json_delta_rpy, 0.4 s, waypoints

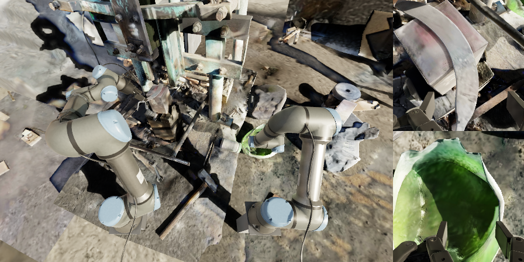R 590 -602 309, 28 -26 -92, -72 -70 -3, 58. L 684 333 680, 26 -50 -83, -83 -56 8, 83. Camera -125 -23 1502, 55 1 -84, 1 -100 -1

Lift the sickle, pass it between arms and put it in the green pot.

{"right": {"position": {"x": 0.1, "y": 0.0, "z": 0.0}, "rotation": {"roll": 0.0, "pitch": -0.1, "yaw": 0.0}, "grip": 0.67}, "left": {"position": {"x": 14.7, "y": -24.6, "z": -33.8}, "rotation": {"roll": -0.6, "pitch": 0.4, "yaw": 1.2}, "grip": 0.64}}
